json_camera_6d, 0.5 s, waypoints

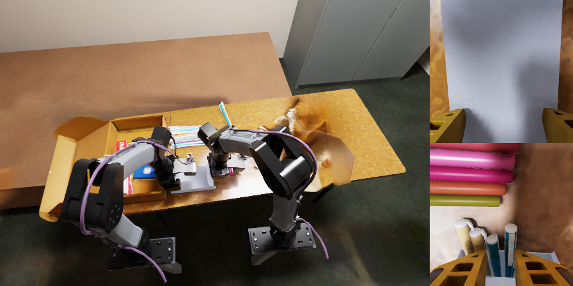R 5 118 903, -11 56 82, 20 82 -53, 19. L -136 130 882, 33 49 81, 9 84 -54, 60. Camera 854, -2 -53 -85
{"right": {"position": [0.005, 0.118, 0.903], "rotation": [0.973, -0.111, 0.201, 0.204, 0.820, -0.535], "gripper": 0.019}, "left": {"position": [-0.136, 0.130, 0.882], "rotation": [0.938, -0.252, -0.237, 0.088, 0.837, -0.540], "gripper": 0.060}}

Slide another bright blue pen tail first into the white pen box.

{"right": {"position": [0.009, 0.110, 0.896], "rotation": [0.973, -0.112, 0.201, 0.205, 0.818, -0.537], "gripper": 0.025}, "left": {"position": [-0.139, 0.133, 0.884], "rotation": [0.941, -0.250, -0.227, 0.092, 0.837, -0.539], "gripper": 0.060}}
